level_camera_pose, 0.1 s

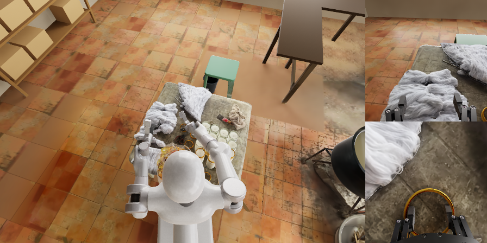R 2 1434 737, -24 85 47, 86 -4 52, 44. L -223 1212 676, 14 24 96, 99 -2 -14, 71. Camera 1454, -1 87 49, 100 1 0
R500858434476585547586496552044 L444803419514524596599498486071

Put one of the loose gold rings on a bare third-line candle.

R502849434475584548586496551055
